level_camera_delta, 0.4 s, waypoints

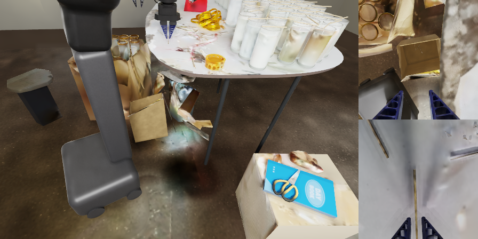R -39 369 996, 0 100 9, 100 0 7, 14. L -233 310 1321, -1 99 14, 100 0 7, 30. Camera 387, 3 69 72, 100 -5 0

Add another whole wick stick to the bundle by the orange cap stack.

R499507500500501500501 L500500500500500500499
